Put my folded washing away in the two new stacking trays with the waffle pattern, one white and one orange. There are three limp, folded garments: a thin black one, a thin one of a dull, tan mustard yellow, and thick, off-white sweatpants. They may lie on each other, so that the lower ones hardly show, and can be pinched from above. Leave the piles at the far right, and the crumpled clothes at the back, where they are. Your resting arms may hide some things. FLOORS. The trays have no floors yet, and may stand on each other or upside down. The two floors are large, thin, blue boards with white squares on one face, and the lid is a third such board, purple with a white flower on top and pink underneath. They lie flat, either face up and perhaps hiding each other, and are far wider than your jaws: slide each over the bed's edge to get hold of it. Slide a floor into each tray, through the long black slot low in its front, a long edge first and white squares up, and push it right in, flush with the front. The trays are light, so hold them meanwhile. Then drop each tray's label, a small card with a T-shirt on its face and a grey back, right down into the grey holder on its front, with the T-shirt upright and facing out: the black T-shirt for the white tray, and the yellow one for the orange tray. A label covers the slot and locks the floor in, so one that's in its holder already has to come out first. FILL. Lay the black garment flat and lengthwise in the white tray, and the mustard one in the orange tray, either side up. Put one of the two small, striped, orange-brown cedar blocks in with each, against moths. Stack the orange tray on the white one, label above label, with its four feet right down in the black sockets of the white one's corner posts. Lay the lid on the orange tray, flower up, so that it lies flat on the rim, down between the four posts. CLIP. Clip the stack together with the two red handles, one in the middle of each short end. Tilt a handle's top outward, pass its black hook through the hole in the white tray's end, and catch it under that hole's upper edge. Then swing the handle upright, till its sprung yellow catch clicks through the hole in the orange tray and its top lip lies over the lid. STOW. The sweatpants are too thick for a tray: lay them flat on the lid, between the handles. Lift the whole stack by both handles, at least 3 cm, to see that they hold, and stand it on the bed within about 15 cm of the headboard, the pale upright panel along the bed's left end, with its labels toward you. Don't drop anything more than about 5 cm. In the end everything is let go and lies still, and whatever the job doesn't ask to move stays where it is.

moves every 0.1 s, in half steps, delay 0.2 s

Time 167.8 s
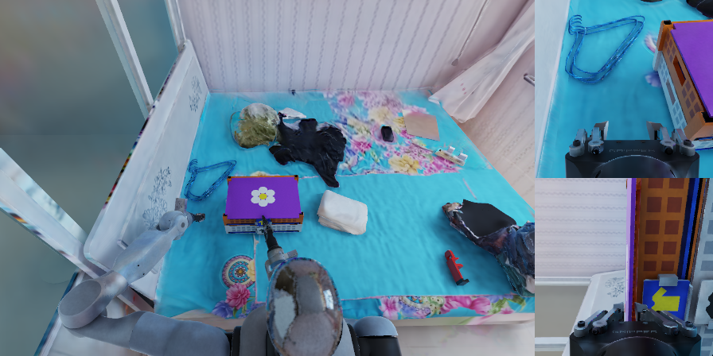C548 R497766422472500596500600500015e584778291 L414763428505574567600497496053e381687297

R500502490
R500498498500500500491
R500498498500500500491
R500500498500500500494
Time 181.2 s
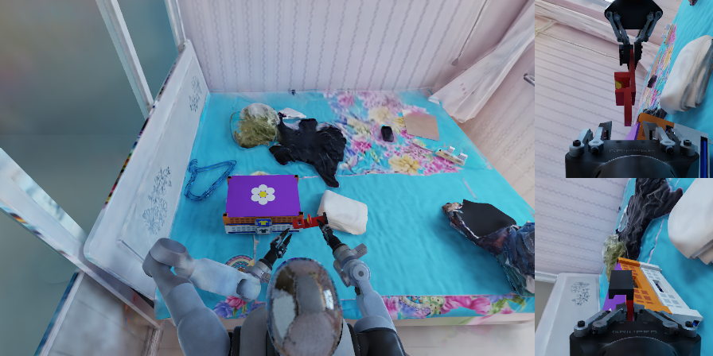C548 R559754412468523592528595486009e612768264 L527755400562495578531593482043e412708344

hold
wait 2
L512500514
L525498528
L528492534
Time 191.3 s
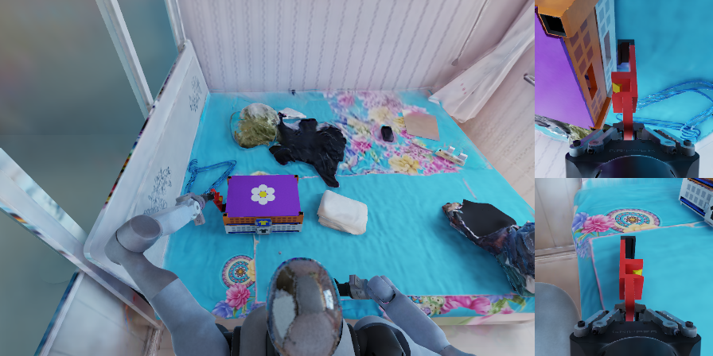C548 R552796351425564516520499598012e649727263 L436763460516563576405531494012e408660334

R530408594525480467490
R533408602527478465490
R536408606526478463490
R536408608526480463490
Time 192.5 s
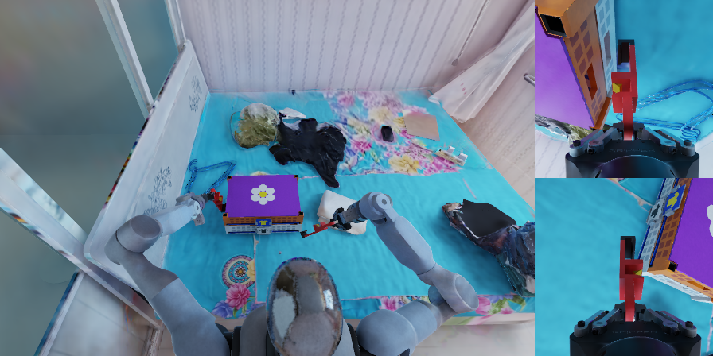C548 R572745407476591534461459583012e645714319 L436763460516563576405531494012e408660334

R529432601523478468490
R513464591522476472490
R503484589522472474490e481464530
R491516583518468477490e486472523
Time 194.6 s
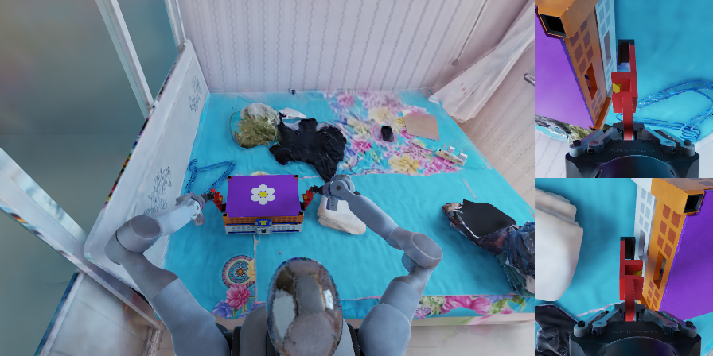C548 R560763462477577560404472498012e628706343 L436763460516563576405531494012e408660334

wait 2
R491504497500502502490 L512502500
R481508495 L522504500502500498490
R472510492 L532502499
R469504495 L530504497
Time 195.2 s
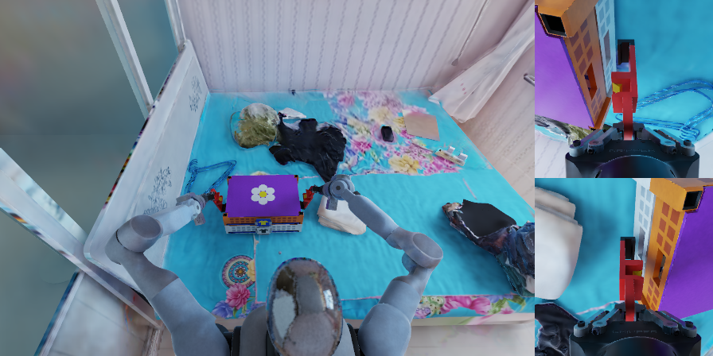C548 R559763462477576561404472500012e628706343 L437763461516562577405531494012e409660334

R475498496e493484509 L526498500
R481494497e495478507 L520492501
R482492501 L518494499
R478496500 L522494500
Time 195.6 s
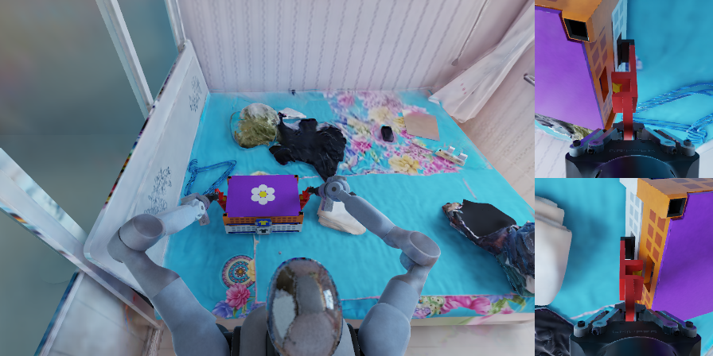C548 R555763462477576560404471500012e627705344 L441763460516562577405532494012e410660335

R475498498 L524496500
R478498500 L524496500
R484498499 L516496501
R492500499e498490502 L508498501
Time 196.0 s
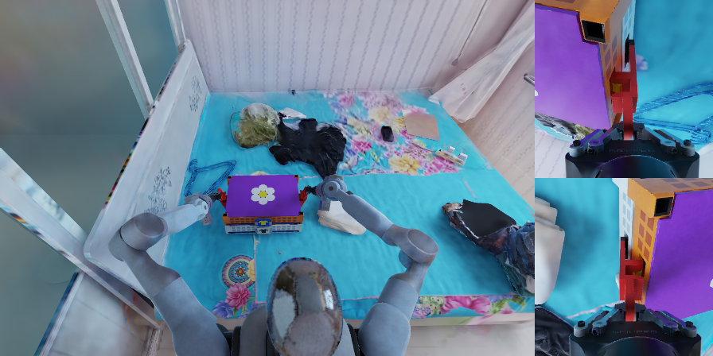C548 R551763462477576560404472500012e625704346 L445763460516562577405532494012e411659336

R496490499502502498490e499482504 L504490499500502502490
R496480499501500496490 L504482499501500506490
R488480500500498490490 L510480500500500512490
R482486499500500486490 L518484499500502514490
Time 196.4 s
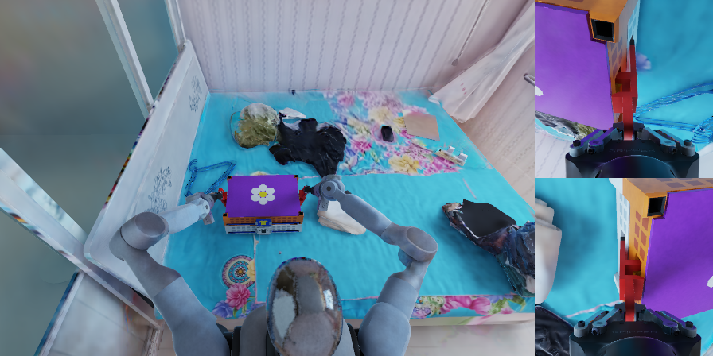C548 R551761462479576561404473500012e624702347 L446761461515562577405530494012e412658336

R474486500501500480490 L524488500499502520490
R472488501500498478490 L527490502500500522490
R478490502502498486490 L521490503501502516490e520490509
R482492503502500489490e476476516 L516492501502502512490e513494506
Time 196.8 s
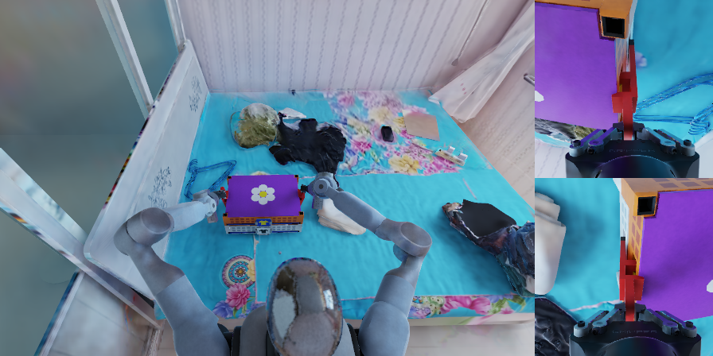C548 R547759461490579560401487500012e619699351 L450760460506565576402517494012e417654338

R484494503502500488490e474472516 L514494502502500512490
R482494503502498488490 L515496504502500512490
R484494503500500490490 L515496504502500512490
R482496503500500488490 L517496503500500512490
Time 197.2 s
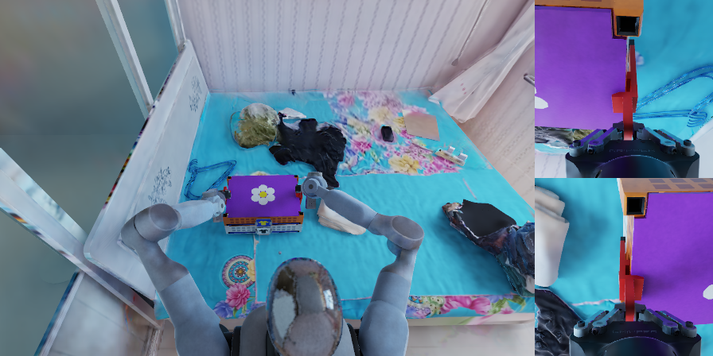C548 R544759461496579561400496499012e613695355 L453760460501565576400508495012e422652340

R482496503500500488490 L516496501500500512490
R490496502501500494490 L510496500501502506490
R494498501 L504498501
R494498501e498490500 L504498501
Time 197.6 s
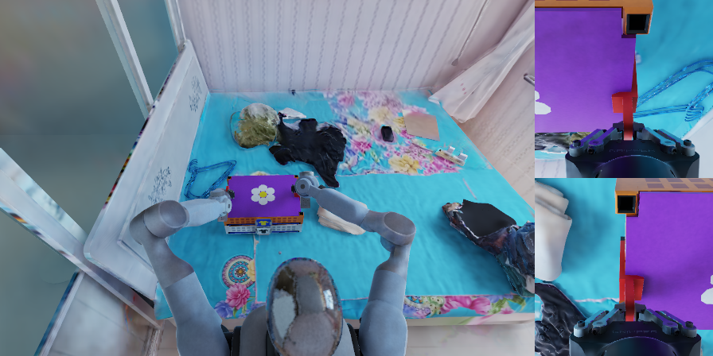C548 R542759461502579561400503500012e609693357 L455760461496565576400501494012e426650342

R494498501e498490500 L504498501
R494498501 L504498501
R494498501 L504498501
R494498501 L504498501
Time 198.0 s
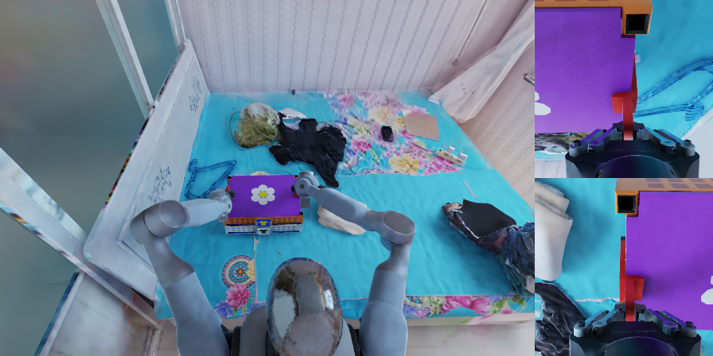C548 R542759461502579561400503500012e609693357 L455760461496565576400501495012e426650342

R496498501 L504498499
R494498501500500500528 L504498499500500500528
R496498501500500500528 L504498501500500500528
R496498499500500500523 L502498500500500500523
R504502499500500500507 L496504499500498500507
R504504499 L496504499
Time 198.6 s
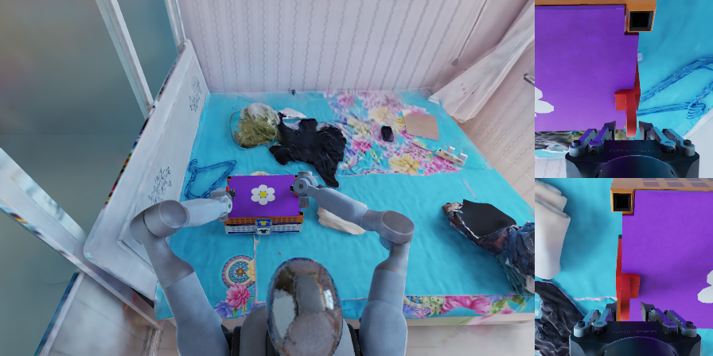C548 R540758462502579562400503500038e608693358 L456759461497564576400501495037e426650342

R504502499 L495504497
L497504496
L498504498
R501486494 L499488492
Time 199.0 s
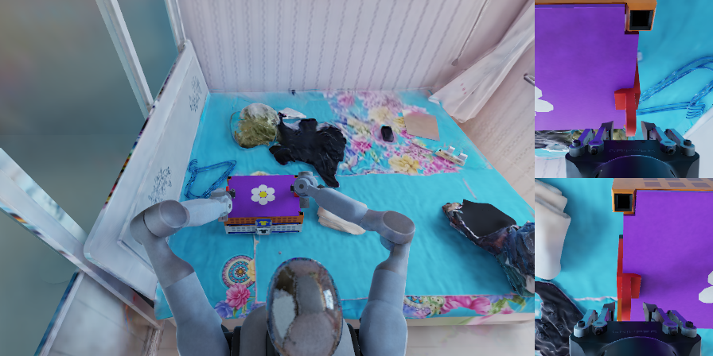C548 R541758462502579562400503500039e609692357 L456759461497564577400501495038e426649341

R500470490 L498474486
R505438481 L494444477
R508418474 L485424468
R550444486502496502540 L447440476
R588486493502494502540 L417468487
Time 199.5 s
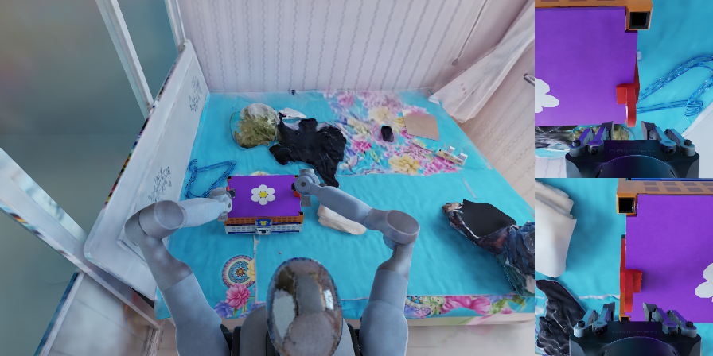C548 R543748458503579561400503500039e613689354 L455750456497565576400500495038e424645337

R627520495500498500540 L403492492
R621526494500494500534e577498439 L416494498e452514469
R625530495502494500523e573496437 L441494500e464514478
R627528497502494500512 L460496501
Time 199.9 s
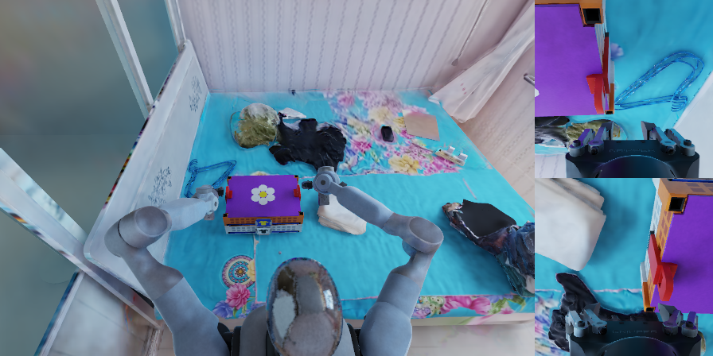C548 R564748457499578562400502496091e626688345 L441747454497565576400500496038e417643329

R615542495502490502500 L482496501
R605556497502488502500 L488498500
R590582495502484502500 L494498501
R579592497504480501500e528512463 L494498501
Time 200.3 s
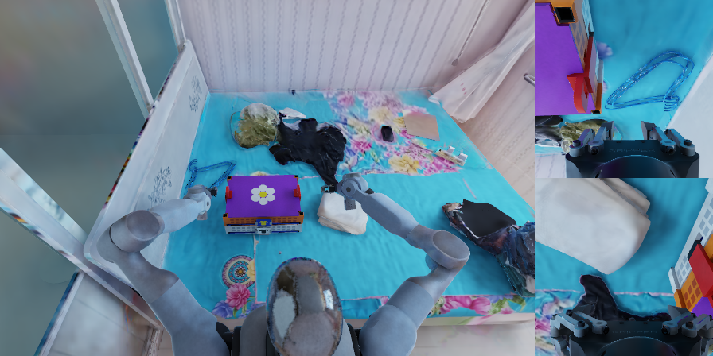C548 R587755457494576565401502488103e638689333 L436747454496565576400500495038e414644327

R566610495507478503500e518516473 L494498501
R558614496507476503500 L496498501
R548602494504478501500
R542584497504484499500
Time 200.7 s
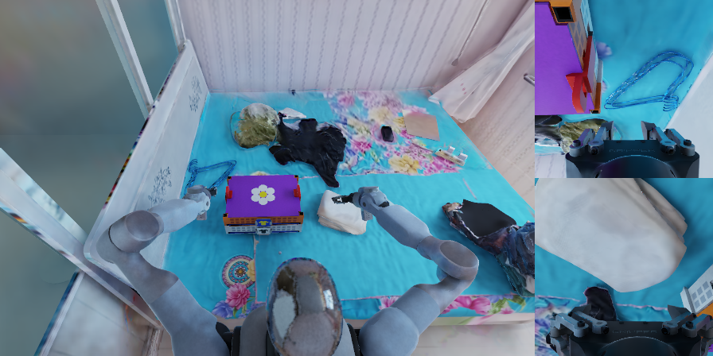C548 R599775457479572567405501470103e643693327 L436747454496565576400501495038e414644327

R528552499504490501500
R518538497500492500500
R508516501
R502504502
